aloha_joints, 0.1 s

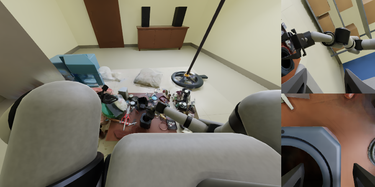R joints -10 26 -50 -105 -15 58 -37, 423 1 83, 12 34 -93, 94 -34 0, 54. L joints -26 57 -32 -69 58 38 -99, 449 250 291, 0 -100 0, -44 0 90, 40. Torso joints 188. Base. Camera 65 62 739, 70 0 -72, 0 -100 0
[-0.459, 0.987, -0.560, -1.205, 1.011, 0.655, -1.735, 0.45, -0.176, 0.459, -0.873, -1.837, -0.262, 1.004, -0.649, 0.59, 0.188, 0.000, 0.000, 0.000]

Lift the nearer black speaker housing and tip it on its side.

[-0.459, 0.987, -0.557, -1.205, 1.011, 0.655, -1.735, 0.44, -0.176, 0.454, -0.873, -1.831, -0.262, 1.004, -0.648, 0.59, 0.186, 0.000, 0.000, 0.000]
